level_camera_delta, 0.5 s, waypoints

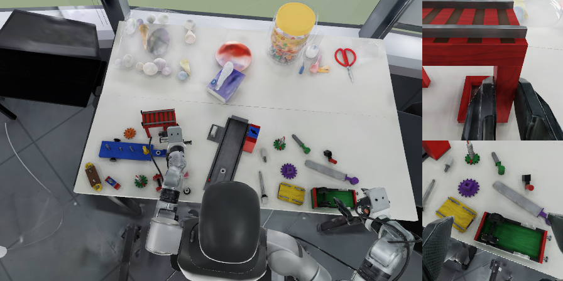R 414 808 170, -24 61 75, 96 1 30, 86. L -118 944 452, -14 26 95, 99 4 14, 14. Camera 993, 2 92 39, 100 -2 0

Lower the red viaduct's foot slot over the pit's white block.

R499501500500500500500 L501474499500501500486
